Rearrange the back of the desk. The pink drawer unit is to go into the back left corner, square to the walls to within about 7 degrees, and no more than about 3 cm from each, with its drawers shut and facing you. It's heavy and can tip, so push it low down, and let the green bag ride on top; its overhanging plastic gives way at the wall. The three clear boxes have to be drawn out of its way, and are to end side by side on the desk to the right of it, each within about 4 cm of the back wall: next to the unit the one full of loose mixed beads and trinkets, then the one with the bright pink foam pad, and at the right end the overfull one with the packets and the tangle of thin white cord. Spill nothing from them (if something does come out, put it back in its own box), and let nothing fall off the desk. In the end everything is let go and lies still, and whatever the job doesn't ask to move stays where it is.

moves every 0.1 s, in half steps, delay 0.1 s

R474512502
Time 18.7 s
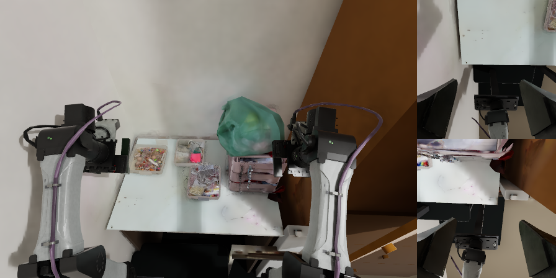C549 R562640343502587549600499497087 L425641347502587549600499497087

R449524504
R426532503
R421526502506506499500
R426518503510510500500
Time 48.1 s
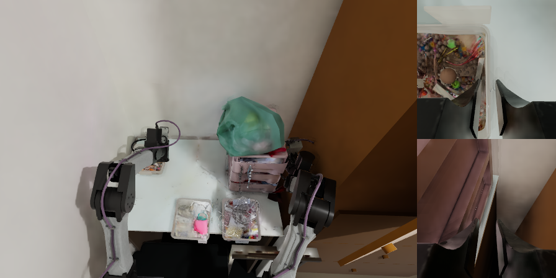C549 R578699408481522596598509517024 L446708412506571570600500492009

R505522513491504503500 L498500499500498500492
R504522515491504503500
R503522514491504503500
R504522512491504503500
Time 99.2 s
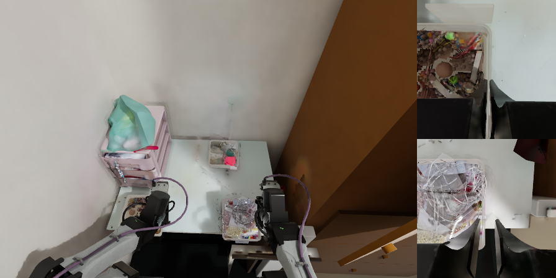C549 R549695333506574567600497493020 L454709342502571571600500497003

R491490506508494503500
R494494506506496502500
R497494508
R500494507
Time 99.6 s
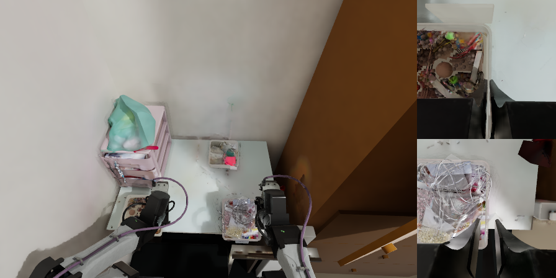C549 R548694333504573568600498496020 L454709342502571571600500497003

R500494507
R501496506
R501496506
hold
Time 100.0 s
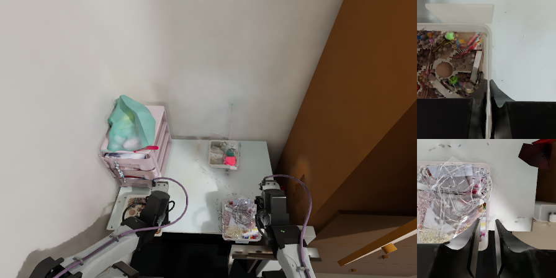C549 R548694334504572569600499496020 L454709342502571571600500497003

hold
hold
hold
R499528502498504499500
R498554503
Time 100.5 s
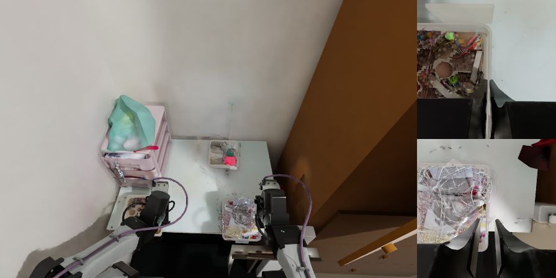C549 R548695334504572570600499496020 L454709342502571571600500497003

R499574502498506499500
R499570504502506501500
R499552512504506501500 L510488500
R502536516507506500500 L520474499
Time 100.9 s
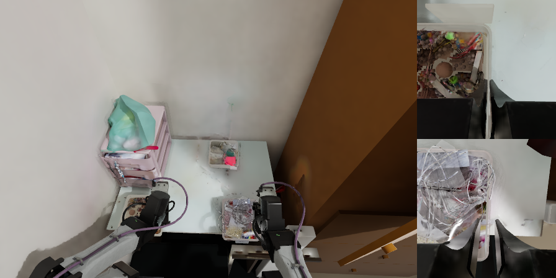C549 R547707332504574567600498496020 L454709342502571571600500497003

R500514517509506501500 L546474500
R500502514509506501500 L572476501
R500496510504506501500 L576480508503494499498
R499500504502506501500 L573482513504488501498
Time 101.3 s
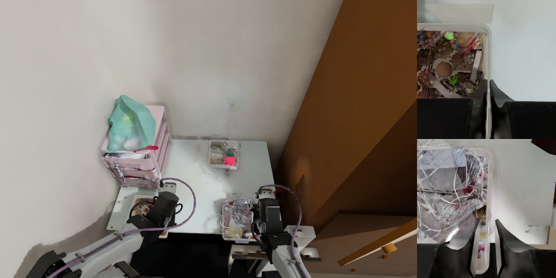C549 R547709334504572569600498496020 L465708339507573567599499490003

R500502500499506502500 L573480518507484500498
L581480516509486501498
L579480529510486500498
L572480544510484500498
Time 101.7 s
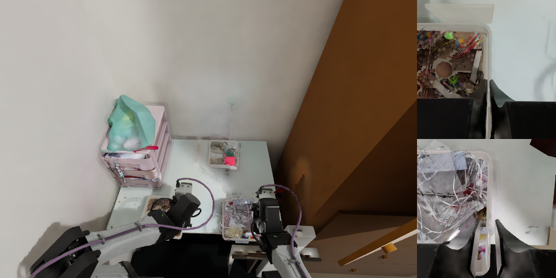C549 R547709334505572569600499494020 L479708339508574567599499490003

L562480551510484500498
L543482544511486502498
R500500500500500500480 L529484543511490502498
R500500500500500500480 L515486546509490504498
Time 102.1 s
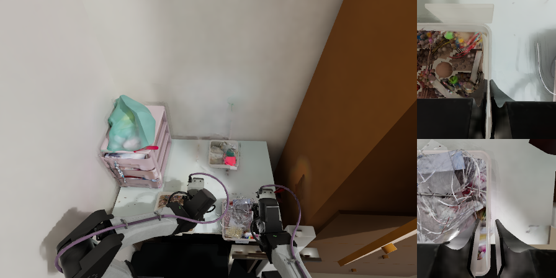C549 R548709334506572569600499493008 L488707344506574567600498493003

R500500500500500500492 L511486548508492503498
L511484548508492503498
L506484548509494501498
L507486543508496503498
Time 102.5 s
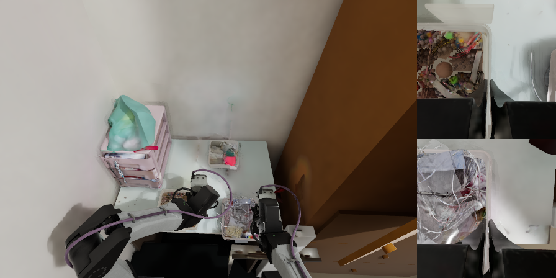C549 R548709334506572569600499493003 L489707348505573568600498495003

L509488540508498503498
L514486541508498503498
L515486542509498501498
L513484538509498501498
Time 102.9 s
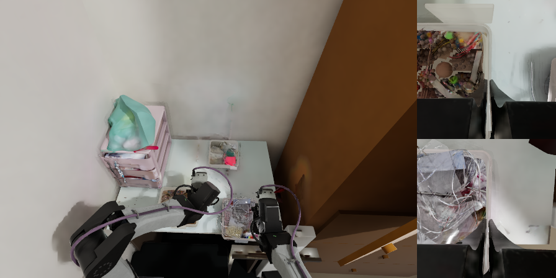C549 R548709334506572569600499493003 L490707350504573568600500495003

L510486531507498500498
L510486528507498500498
L509486526507498500498
L509488526507498500498
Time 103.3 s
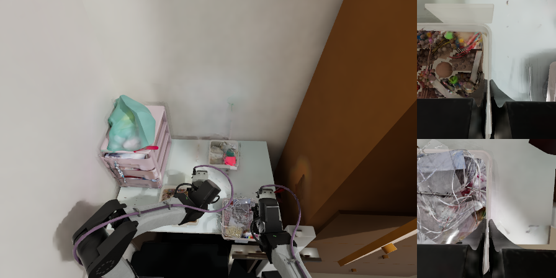C549 R548709334506572569600499493003 L490707351503573568600500495003

L508488524507498500498
L505488521507498500498
L503490514507498500498
L500494510
